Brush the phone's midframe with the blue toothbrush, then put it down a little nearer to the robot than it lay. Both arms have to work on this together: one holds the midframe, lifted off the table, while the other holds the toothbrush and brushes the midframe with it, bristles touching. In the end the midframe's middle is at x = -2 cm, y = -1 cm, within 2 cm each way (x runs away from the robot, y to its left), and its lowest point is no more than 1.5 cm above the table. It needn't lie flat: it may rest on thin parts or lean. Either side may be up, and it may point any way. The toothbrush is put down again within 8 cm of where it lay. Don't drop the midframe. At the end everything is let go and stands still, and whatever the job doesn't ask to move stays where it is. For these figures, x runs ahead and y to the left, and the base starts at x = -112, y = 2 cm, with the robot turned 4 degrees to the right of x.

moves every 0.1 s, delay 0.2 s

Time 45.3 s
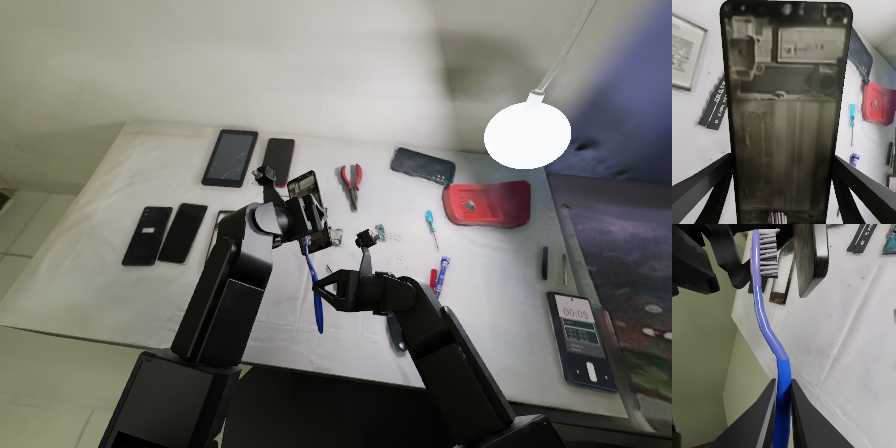C560 R491638292416548524553582522012e567611211 L487633325545574550583445505073e440610230

R502499501 L501497501
R502498501 L500497501
R501498501 L500498501
R501498501 L500498501
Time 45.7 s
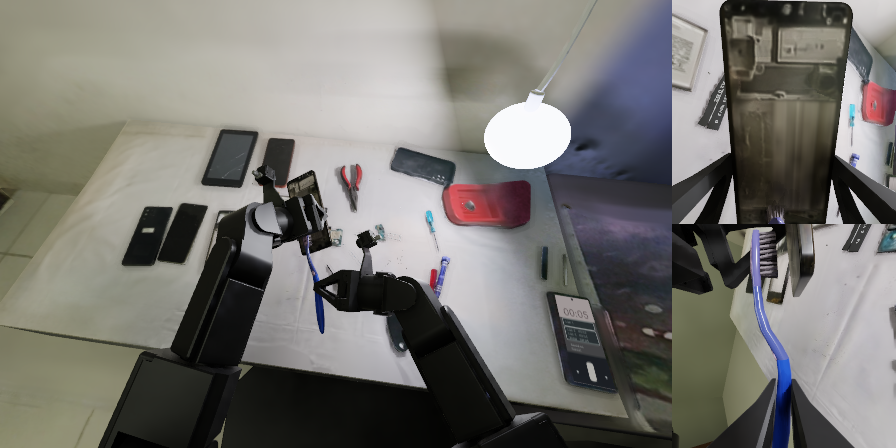C560 R491639292415548524552582522012e567611212 L487633326545573550583445505073e440610230

R501498501
R502498501
R501498501
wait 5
R501501503
R502504506
R503506510
R503506511
R501502515
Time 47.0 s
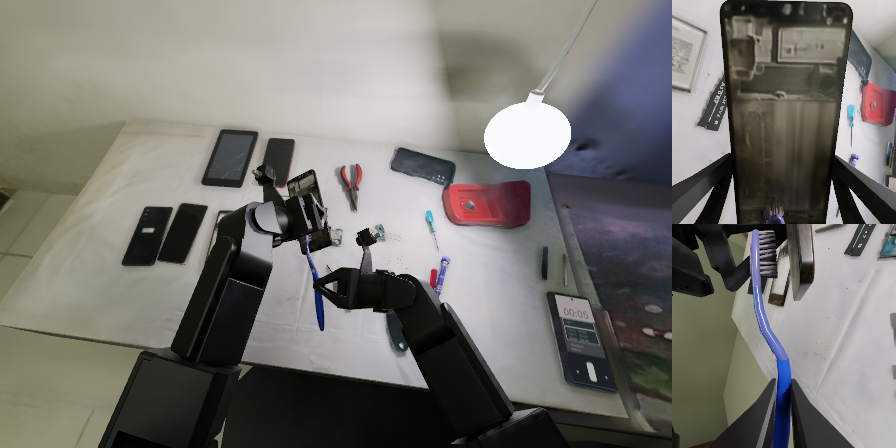C560 R491639294415547524552582523012e567611214 L487633326545573550583445505073e440610230

R500499518
R498497518
R497498516
R499502500
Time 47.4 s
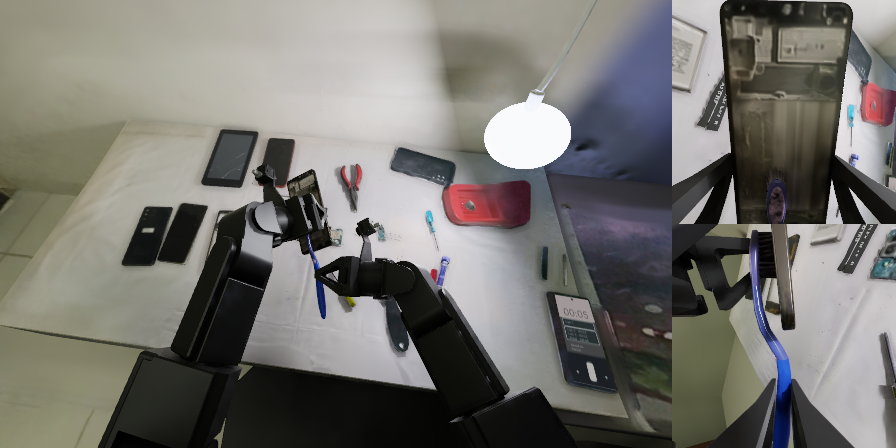C560 R491639301415547524552582524012e567611218 L487633326545573550583445505073e440610230

R503506485
R505509474
R507511469
R504504491e507498493
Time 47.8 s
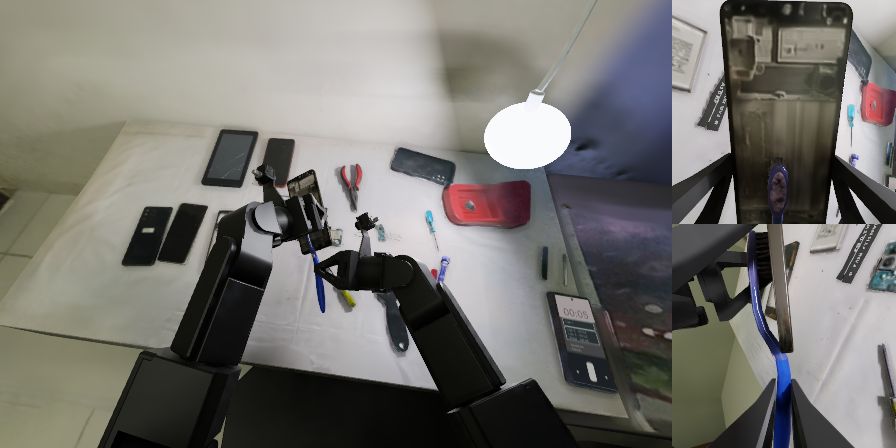C560 R491640298415547524552582523012e567611219 L487633326545573550583445505073e440610230

R499497511e501499512
R497493524
R495492526
R497501503
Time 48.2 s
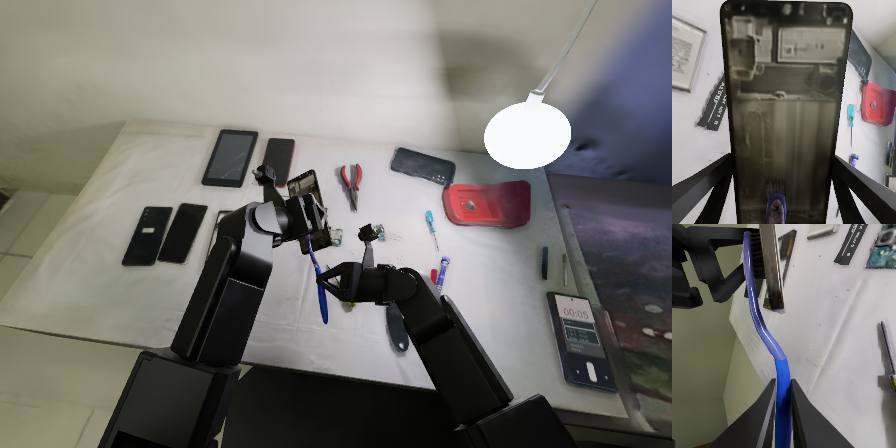C560 R492639300415547525552582523012e568611217 L487633326545573550583445505073e440610230

R500507484
R504511473
R507512468
R504504490
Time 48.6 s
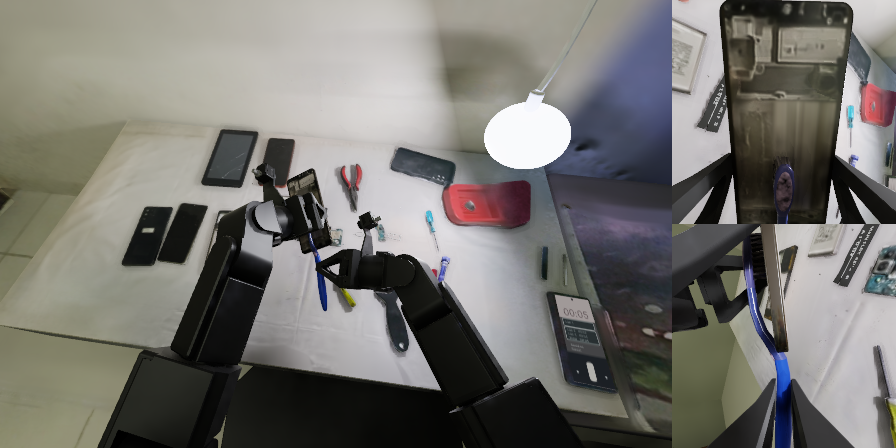C560 R492640298415546525552583523012e569611219 L487632326545573551583445505073e440610230

R498498509
R494494522
R492493526
R496500505
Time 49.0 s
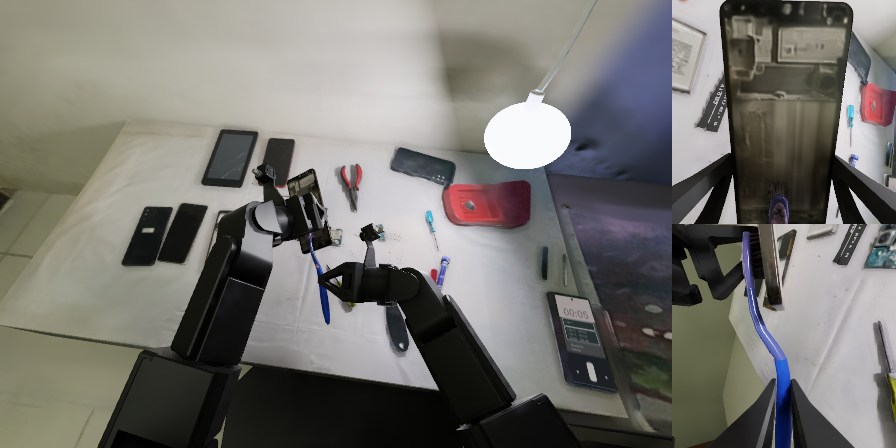C560 R492640300415547524552582524012e569611217 L487632326545573551583445505073e440610230

R501506484
R504511471
R507512468
R503503491
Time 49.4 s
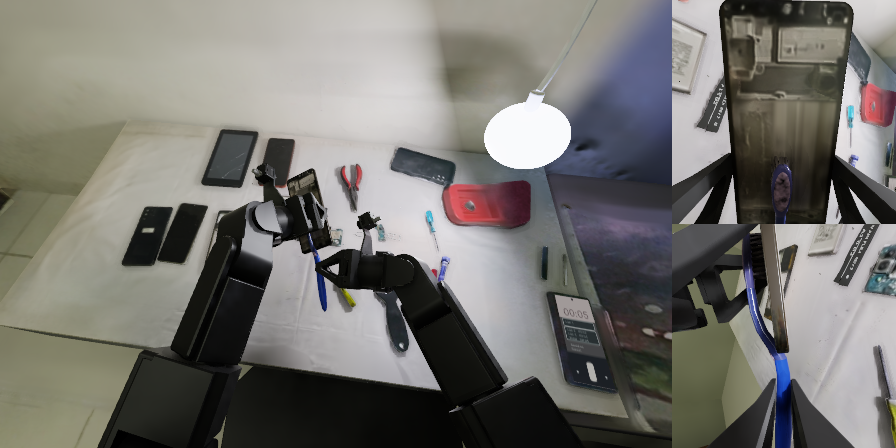C560 R492640299415547524552582523012e568611220 L487632326545573551583445505073e440610230

R498497510
R494494522
R492493526
R494499509
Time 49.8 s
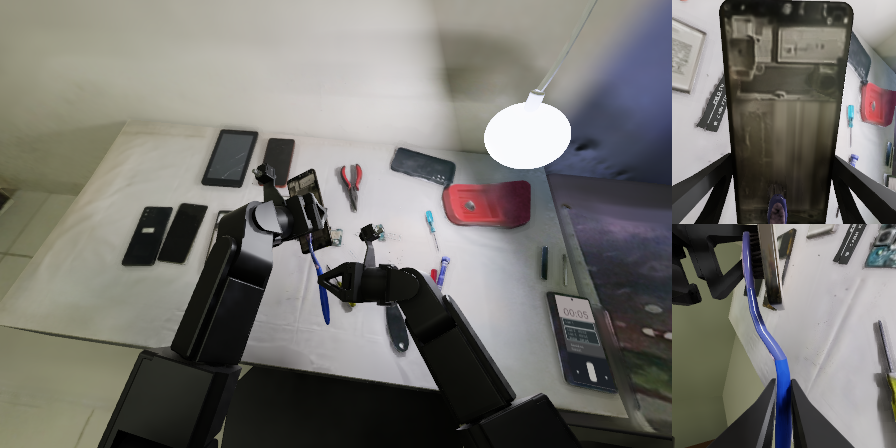C560 R492640300415547524552582524012e569611218 L487632326545573551583445505073e440610230

R498504493
R502507484
R502507481
R503506483
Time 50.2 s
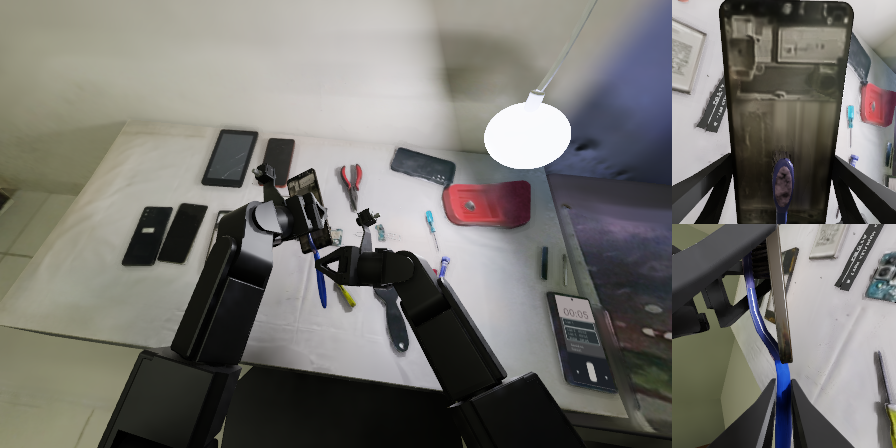C560 R491640301415547524552582523012e568611221 L487632326545573551583445505073e440610230

R504505486
R503504487
R503505487
R503504488
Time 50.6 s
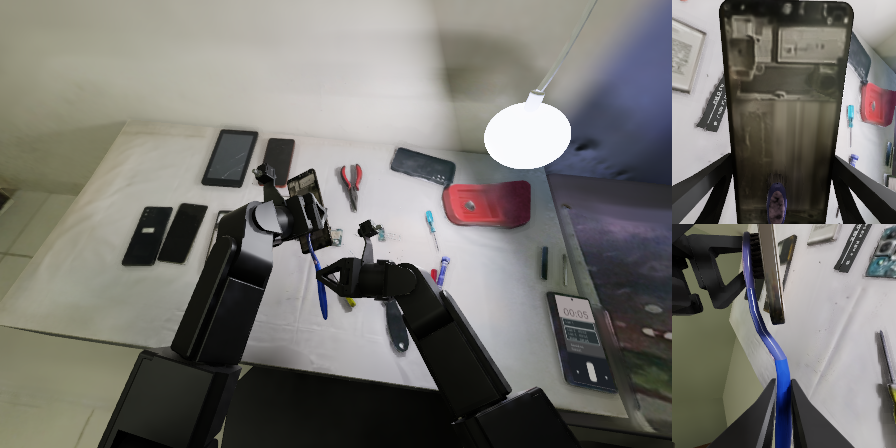C560 R492641298415547524552582523012e569611217 L487632326545573551583445505073e440610230

R504504488
R503504490
R502503492
R501502494
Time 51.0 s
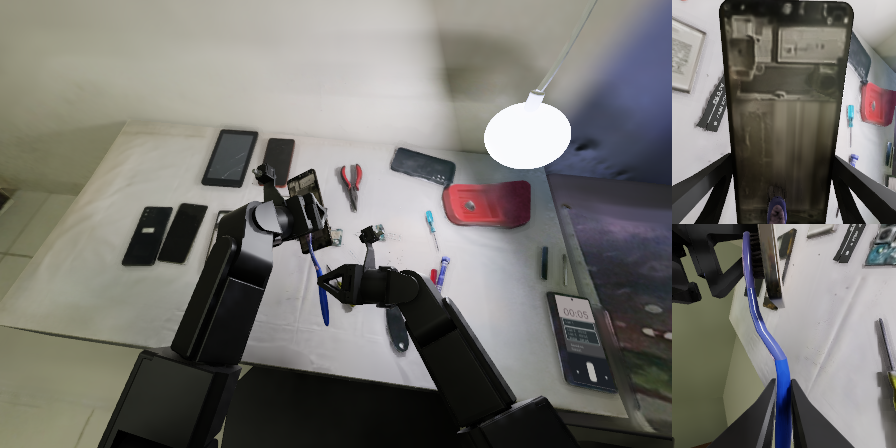C560 R492641295415547524552582523012e570611215 L487632326545573550583445505073e440610230

R501502494
R501502494
R501502495
R501502496
R500501498
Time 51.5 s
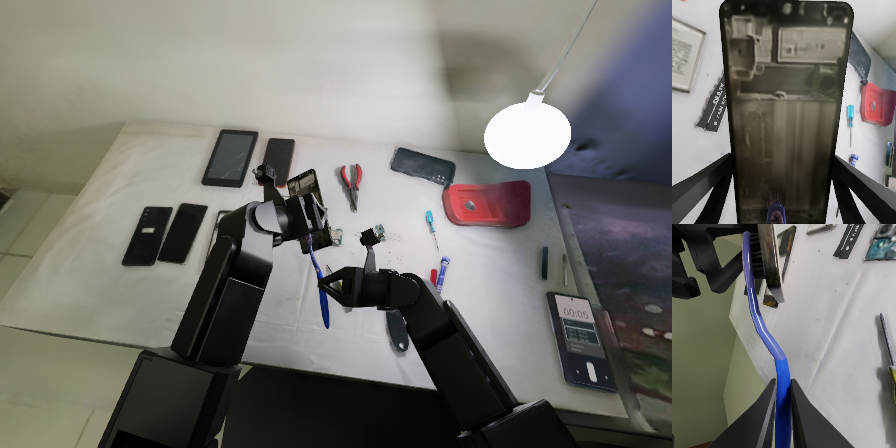C560 R493641294415547524552583523012e570610214 L487632326545573550583445505073e440610230

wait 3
R501493486
R501486473500500498490
R503482472500501497490
R503478481501501498490
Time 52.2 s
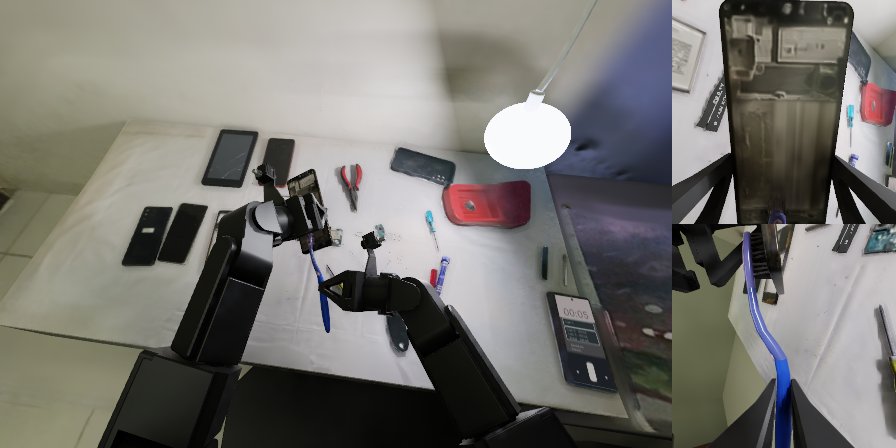C560 R494641289417550524554581521012e570610210 L487632326546573550583445505073e440610230

R505480494502501497490
R509486501502501496490
R517492511501502493490 L498500499500500501490
R526496520500503490490 L497501497499500502490
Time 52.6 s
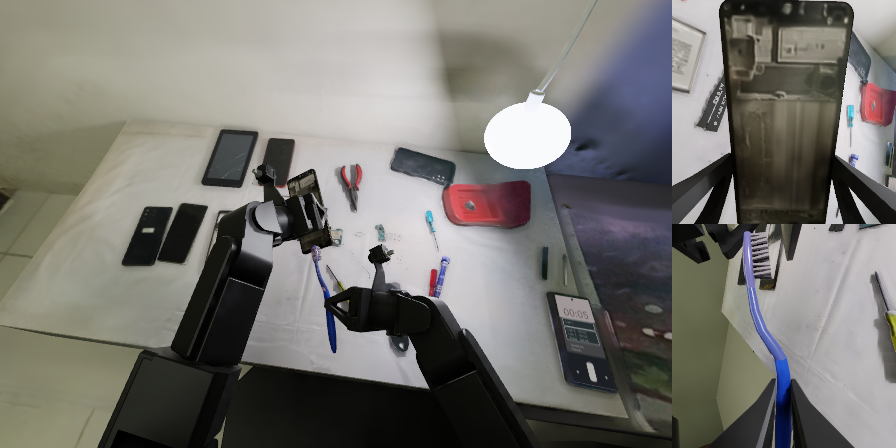C560 R498637284421556525561577518012e572609203 L487632326546573550583445505073e440610230

R517493518502502494490 L497501498
R519490527503503494490 L494502497498500504490
R523492531502504492490 L491505494496500505490
R530492541503506489490 L490505493496501506490
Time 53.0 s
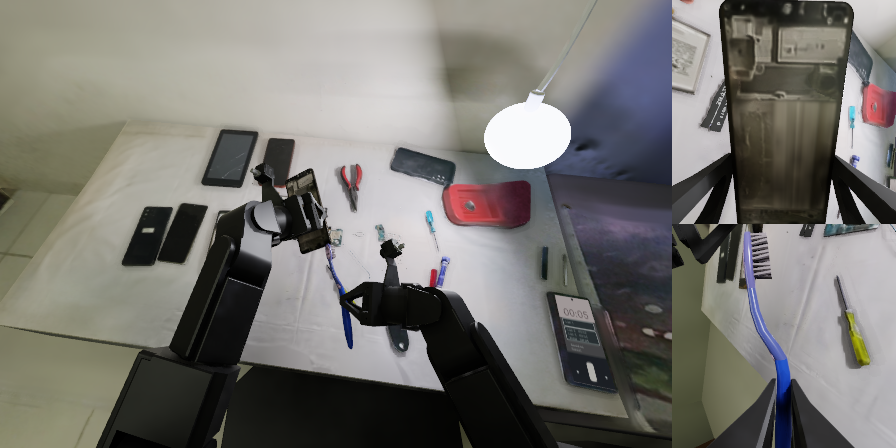C560 R504638286427565523568571516012e574609206 L486633325543575550585447507073e439610230

R521491531503504493490 L493502496498500504490
R513493524502503495490 L495502495498500504490
R518497526500503492490 L491505493497501506490
R522494536501504490490 L489506491496501507490
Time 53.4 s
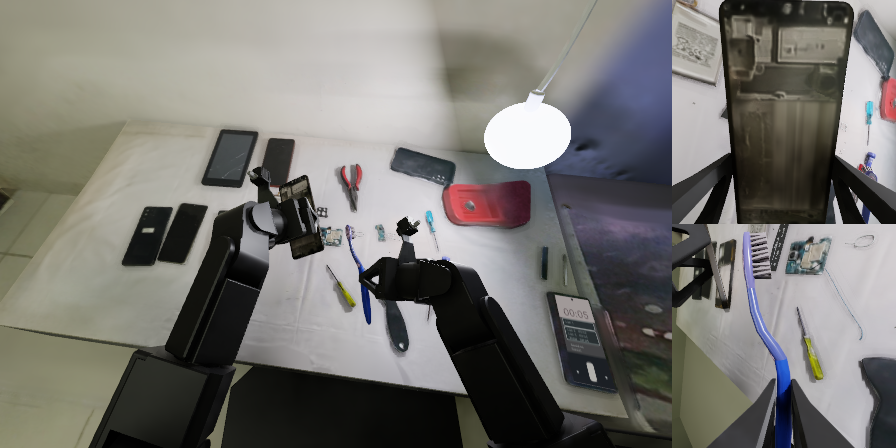C560 R514638296438573529578561511012e576609213 L482635323538580546588453509073e437610230

R517494531501503493490 L490505494497500505490
R512497528500503494490 L492505492496500505490
R515501532499504490490 L489508488494500508490
R512498533500503491490 L489508490496501507490
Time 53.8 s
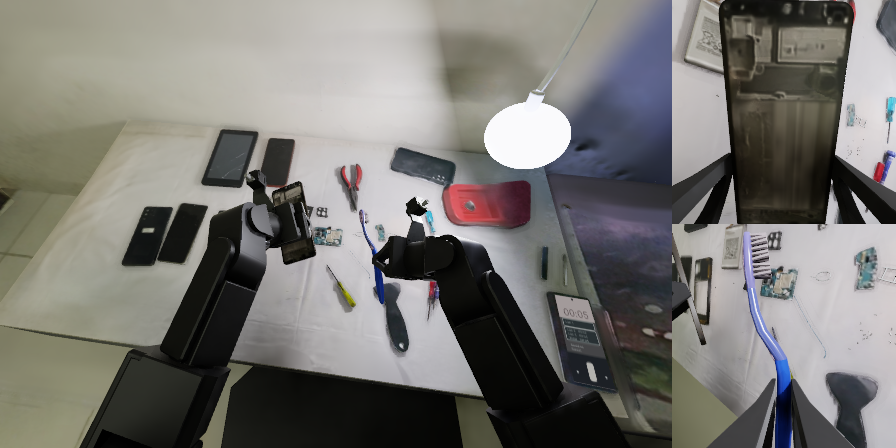C560 R521638306449580531586551507012e577609222 L478637321531585541591461512073e435609231

R507496537501503492490 L490508490496501506490
R505503535499503490490 L489510487495500507490
R502504535498502491490 L491511486495501507490e487495500
R499503537499502492490e495491543 L491512484495501507490e485495499
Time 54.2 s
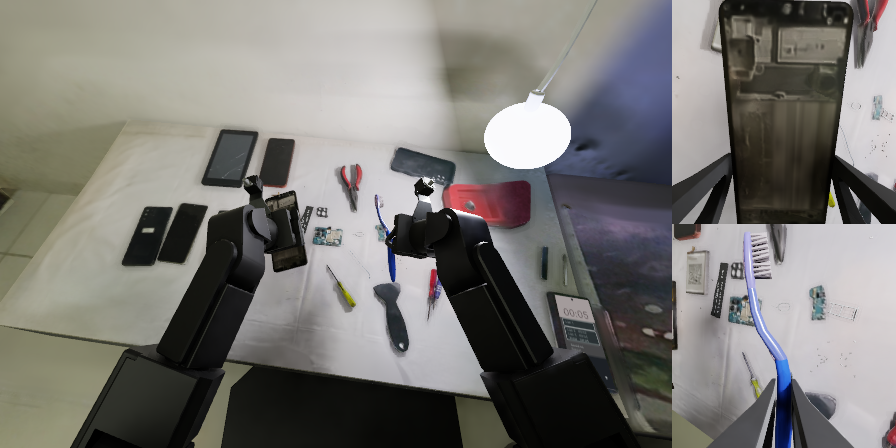C560 R529639319465588533593537501012e577608233 L473640317523590537595471514073e432609231

R499506537499503491490e494489542 L489511484495501507490
R502508538499502489490 L490511483495500507490
R500505527499502494490 L494509486496501505490
R496506526498502495490 L494510485496501505490
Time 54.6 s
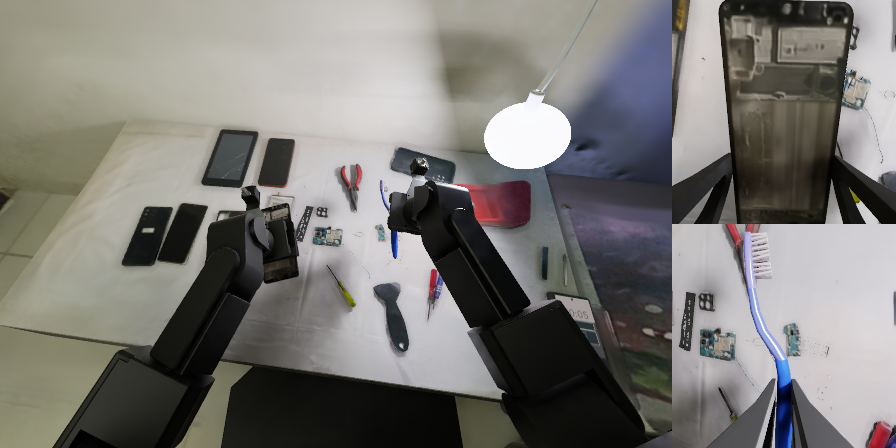C560 R533642332480592533597523496012e576605247 L469644312514594531597481515073e428608230

R497509531498502492490 L490512483495500507490
R498510539498502491490 L490515479494500507490e487495497
R496503528499501495490 L493512484495500505490e487495500
R498509523498502495490 L491513486496502506490
